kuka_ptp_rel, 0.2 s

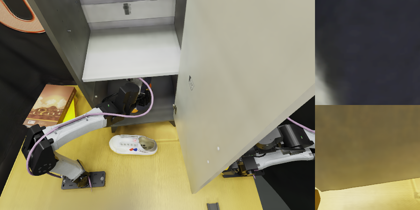R joints 92 28 50 -50 4 2, 5 -179 285, 4 88 -47, 100 -4 1, 94. L joints -52 85 65 -8 -28 -14, 336 82 264, 85 -32 -41, -35 -94 1, 67. Camera -194 27 927, 55 -2 -84, -6 -100 -2

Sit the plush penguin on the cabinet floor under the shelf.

R: GRIP(90.1)
L: PTP_REL {A1 -0.12, A2 -0.03, A3 -0.19, A4 1.61, A5 -0.70, A6 -0.17}
L: GRIP(67.1)
